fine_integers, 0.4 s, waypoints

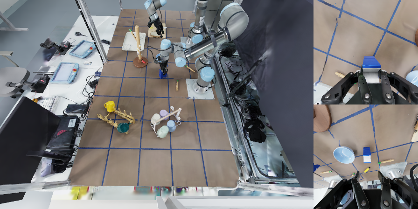R 381 -180 216, -48 14 -86, -28 -96 0, 64. L 374 259 109, 0 0 -100, 41 -91 0, 45. Camera 447 1137 1015, -2 -49 -87, -100 -1 3
38143,-17965,21587,-29312,4254,7943,6355,37424,25862,10873,-30675,-6566,20,4533

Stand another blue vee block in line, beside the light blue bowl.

38147,-17970,21582,-29318,4242,7942,6376,40742,15179,9480,-31312,-377,76,477
